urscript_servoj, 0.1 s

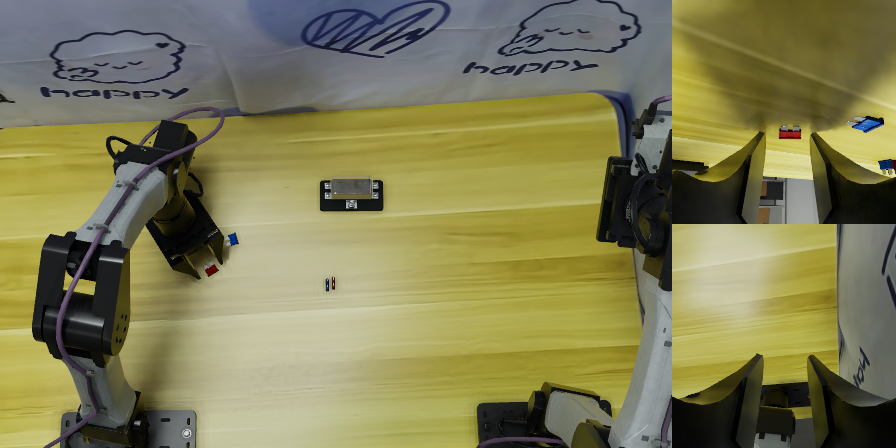R joints -13 76 97 -82 -3 -6, 246 -359 291, 50 -5 -87, -10 -100 0, 35. L joints -12 113 71 -59 10 -44, 257 200 15, -22 -13 -97, 54 -84 -1, 36. Camera -21 2 1338, 25 -1 -97, -2 -100 0
servoj([-0.2230, 1.3203, 1.6968, -1.4275, -0.0610, -0.1056]) # right
rq_move(151) # right
servoj([-0.2094, 1.9718, 1.2399, -1.0324, 0.1748, -0.7611]) # left
rq_move(148) # left

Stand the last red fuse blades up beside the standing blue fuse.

rq_move(149) # right
servoj([-0.2093, 1.9848, 1.2173, -0.9961, 0.1764, -0.7599]) # left
rq_move(150) # left
